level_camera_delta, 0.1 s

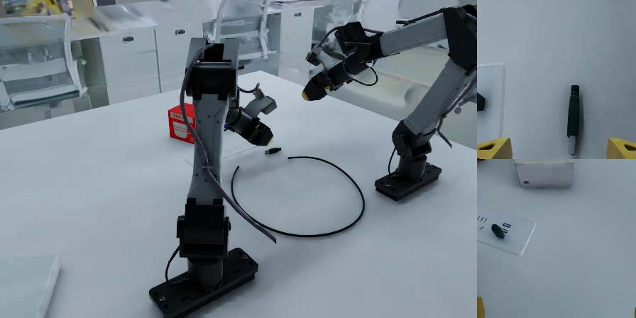R 218 424 1185, -63 65 43, 54 -2 84, 76. L 71 524 1093, 63 63 45, 54 5 -84, 47. Camera 589, 0 48 88, 100 0 0

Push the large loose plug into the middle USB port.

R488517490502480501497 L467480475495481501503
